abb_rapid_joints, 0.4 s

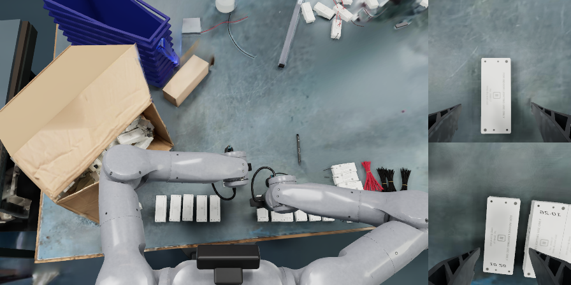R joints -9 -29 -29 -128 139 17 -61, 255 -166 78, 6 2 -100, 10 -100 -1, 43. L joints 11 -76 19 -96 -154 -8 71, 371 -35 87, 26 3 -97, 13 -99 1, 59. Camera 50 34 1220, 36 -1 -93, 0 -100 1
T_ROB_R: MoveAbsJ [-8.6,-28.9,-29.3,-128.0,139.2,17.3,-60.8], vmax, fine, tool0;
T_ROB_R: g_MoveTo 42.5;
T_ROB_L: MoveAbsJ [10.9,-75.7,18.7,-96.4,-153.7,-7.9,71.2], vmax, fine, tool0;
T_ROB_L: g_MoveTo 59.5;

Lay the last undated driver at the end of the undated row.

T_ROB_R: MoveAbsJ [-2.1,-11.9,-29.7,-132.5,119.3,35.1,-46.1], vmax, fine, tool0;
T_ROB_R: g_MoveTo 52.0;
T_ROB_L: MoveAbsJ [15.9,-78.9,23.8,-90.4,-147.9,-10.2,66.3], vmax, fine, tool0;
T_ROB_L: g_MoveTo 59.9;
